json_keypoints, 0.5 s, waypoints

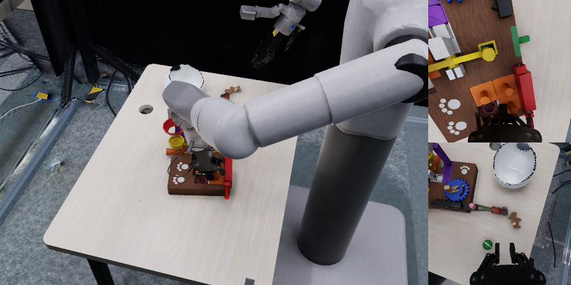R 309 -302 151, 47 17 -86, 34 -94 0, 19. L 363 107 41, -20 -4 -98, -98 1 20, 0. Camera 167 853 984, 17 -67 -72, -97 -24 0
{"right": {"points": [252.5, -322.5, 254.8, 302.6, -283.4, 151.1, 315.9, -320.4, 151.0]}, "left": {"points": [386.3, 111.8, 158.2, 352.9, 106.6, 42.6, 372.5, 106.4, 38.7]}}

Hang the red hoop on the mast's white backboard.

{"right": {"points": [274.4, -320.9, 250.8, 310.7, -276.6, 143.1, 333.1, -314.2, 144.0]}, "left": {"points": [389.9, 118.6, 180.7, 358.5, 107.9, 64.9, 378.2, 107.7, 61.3]}}
